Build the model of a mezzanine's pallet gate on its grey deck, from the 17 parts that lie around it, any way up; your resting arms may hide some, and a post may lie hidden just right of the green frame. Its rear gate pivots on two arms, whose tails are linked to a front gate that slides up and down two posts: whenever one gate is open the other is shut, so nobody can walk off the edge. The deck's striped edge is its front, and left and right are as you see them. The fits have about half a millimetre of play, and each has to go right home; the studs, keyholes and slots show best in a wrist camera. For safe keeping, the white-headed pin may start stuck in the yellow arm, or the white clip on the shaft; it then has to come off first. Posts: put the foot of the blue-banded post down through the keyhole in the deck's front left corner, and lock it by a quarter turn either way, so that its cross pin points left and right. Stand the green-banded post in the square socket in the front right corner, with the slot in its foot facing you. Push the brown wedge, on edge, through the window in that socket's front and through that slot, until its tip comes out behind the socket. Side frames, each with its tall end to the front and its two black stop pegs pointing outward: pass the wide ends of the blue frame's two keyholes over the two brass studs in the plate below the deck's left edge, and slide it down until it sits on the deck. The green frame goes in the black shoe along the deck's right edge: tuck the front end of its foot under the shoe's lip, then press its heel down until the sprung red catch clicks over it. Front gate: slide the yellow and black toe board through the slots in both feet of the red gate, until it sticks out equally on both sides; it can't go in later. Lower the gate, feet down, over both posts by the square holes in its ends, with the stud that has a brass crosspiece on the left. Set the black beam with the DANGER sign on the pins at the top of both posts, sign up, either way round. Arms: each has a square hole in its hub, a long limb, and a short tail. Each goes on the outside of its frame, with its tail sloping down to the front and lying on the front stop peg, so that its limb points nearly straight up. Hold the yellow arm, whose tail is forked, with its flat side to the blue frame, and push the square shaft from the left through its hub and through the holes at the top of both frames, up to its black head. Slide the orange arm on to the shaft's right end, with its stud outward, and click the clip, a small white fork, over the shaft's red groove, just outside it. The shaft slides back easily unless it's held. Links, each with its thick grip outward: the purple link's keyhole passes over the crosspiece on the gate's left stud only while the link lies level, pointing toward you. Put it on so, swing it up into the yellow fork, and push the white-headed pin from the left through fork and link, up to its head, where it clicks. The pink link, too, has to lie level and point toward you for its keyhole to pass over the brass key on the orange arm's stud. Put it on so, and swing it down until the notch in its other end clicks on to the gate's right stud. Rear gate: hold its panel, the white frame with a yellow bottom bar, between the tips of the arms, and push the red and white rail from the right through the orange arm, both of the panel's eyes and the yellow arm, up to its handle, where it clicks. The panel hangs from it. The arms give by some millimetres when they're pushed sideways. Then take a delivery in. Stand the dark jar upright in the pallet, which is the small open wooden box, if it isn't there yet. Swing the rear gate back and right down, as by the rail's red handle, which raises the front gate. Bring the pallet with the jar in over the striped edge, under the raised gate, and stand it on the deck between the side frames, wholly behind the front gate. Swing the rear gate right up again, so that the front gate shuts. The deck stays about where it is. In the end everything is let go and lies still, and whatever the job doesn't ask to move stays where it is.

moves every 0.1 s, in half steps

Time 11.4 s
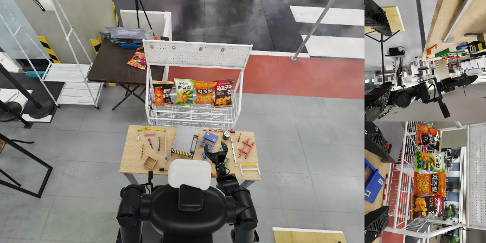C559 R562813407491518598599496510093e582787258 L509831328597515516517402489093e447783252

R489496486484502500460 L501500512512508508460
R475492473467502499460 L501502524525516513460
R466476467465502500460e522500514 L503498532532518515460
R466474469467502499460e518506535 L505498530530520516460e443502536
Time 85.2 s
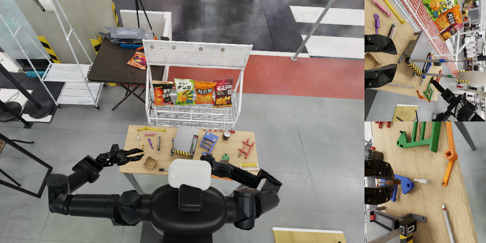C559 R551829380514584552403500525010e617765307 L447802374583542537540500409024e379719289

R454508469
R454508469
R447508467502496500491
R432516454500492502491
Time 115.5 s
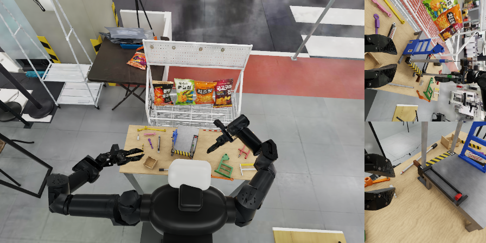C559 R553824385445579474562560551023e609739338 L447802374583542537540500409024e379719289

R556508475510476471500
R556508475507476470500
R558506474507474470500
R555506473510474471500
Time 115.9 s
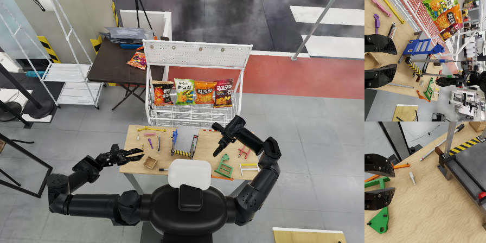C559 R567826379471592472562540567023e612733337 L447802374583542537540500409024e379719289

R558508474510476471500
R557508473508474472500e512468499
R557508473508474472500e509466502
R560506476509474469500
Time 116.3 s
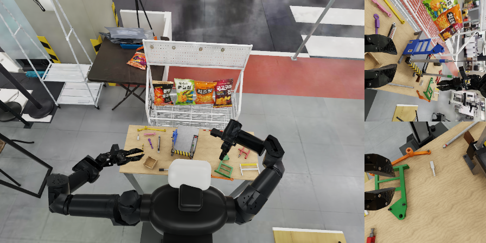C559 R577828375493596475557525579023e615729337 L447802374583542537540500409024e379719289

R560506474509476469500
R550506474508478473500
R533506482504486483500
R520514487502492491500e497490505
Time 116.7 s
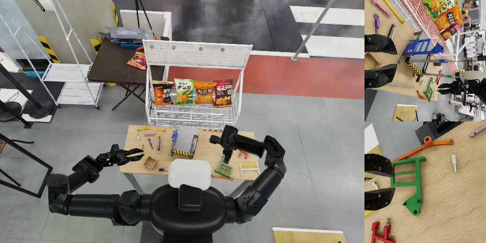C559 R587830370513597480548511587023e616727336 L447802374583542537540500409024e379719289

R517522494503494493500e497492505
R516520496501494494500
R509518496501496496500
R507516496
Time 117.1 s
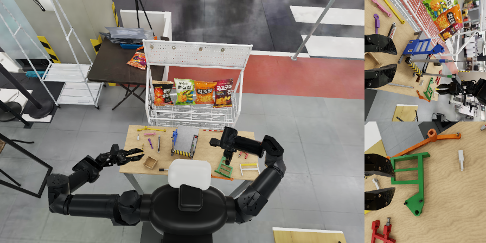C559 R590833370518597483545508589023e616727336 L447802374583542537540500409024e379719289

R507514494500498498500
R509514496501498496500e494490508
R509514494e492488510
R510510500501496496500
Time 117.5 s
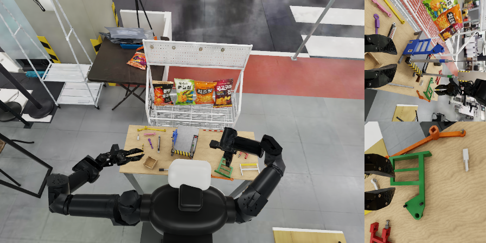C559 R591837368520597483545507589023e615726337 L447802374583542537540500409024e379719289

R507504503
hold
hold
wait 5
R500514500500500500509
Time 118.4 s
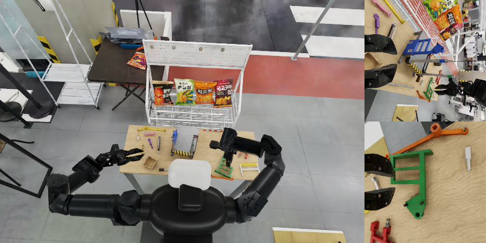C559 R592837368521596484544506590023e615726337 L447802374583542537540500409024e379719289

R502526500500500500509
R505528495498500500507
R505522493
R505518495
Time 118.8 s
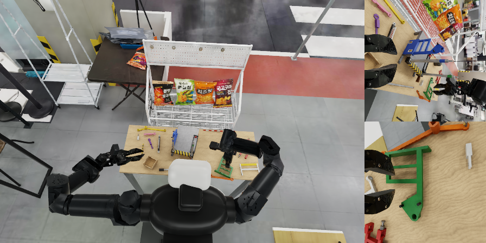C559 R593842368521596484543506590031e614728338 L447802374583542537540500409024e379719289

R503518495e490494509
R503512495e490490510
R509508502
R507512503
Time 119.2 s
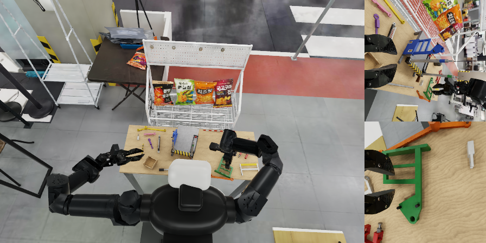C559 R593844368521596484543506590032e613727339 L447802374583542537540500409024e379719289

R503516497
R503510495
R501504496
hold
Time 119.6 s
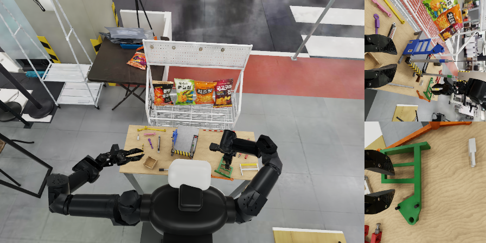C559 R593846368521596483543506590032e612728339 L447802374583542537540500409024e379719289

hold
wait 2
R502502498500500498468
R502502500500500498468
R498500500500500500477
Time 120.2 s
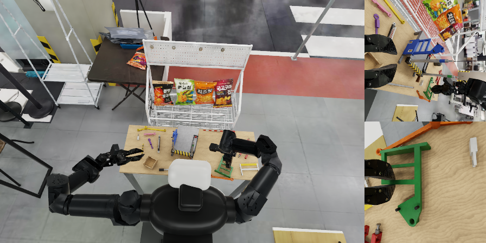C559 R593846368522596483543506590010e612728339 L447802374583542537540500409024e379719289

R500500500500500500491
R500500500500500500491
R500500500500500500491
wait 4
R498466529502498502491
R495432559507496503491
R484436582520488506491
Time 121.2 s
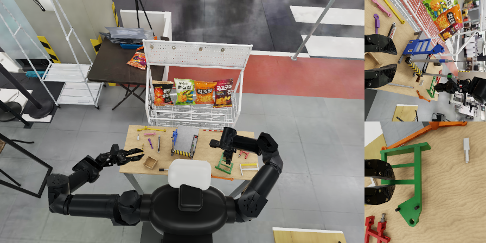C559 R592838375521597487541503591010e612724339 L447802374583542537540500409024e379719289

R474460576525480511491
R482482537516486507491
R481484535518486506491
R471482546523480511491
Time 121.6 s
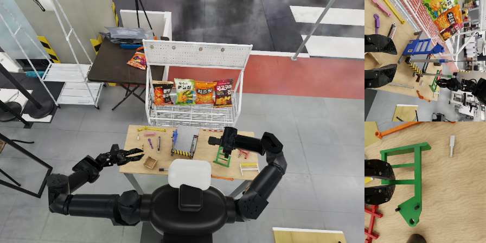C559 R588834385515599504529492595010e616720337 L447802374583542537540500409024e379719289

R466476551527478512491
R468478546527478510491
R466480541525476513491
R468478540527476512491
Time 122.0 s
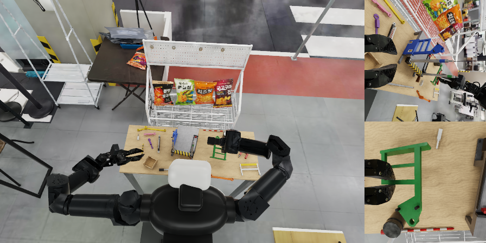C559 R581830395504596526514474595010e621719333 L447802374583542537540500409024e379719289

R470480538527478510491
R467480534525478511491
R468480532525478511491
R470480531527478512491
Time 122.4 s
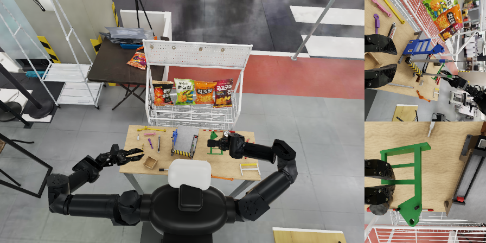C559 R574826404491589544501455590010e626719327 L447802374583542537540500409024e379719289

R467482528527476512491
R468484524525478511491
R468486520525478511491
R469484517525478511491
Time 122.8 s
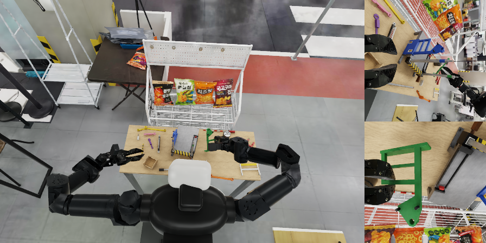C559 R566821410475577559491438578010e630720323 L447802374583542537540500409024e379719289

R473486514523478511491
R473486516525478511491
R474486514525478511491
R474488510525478511491
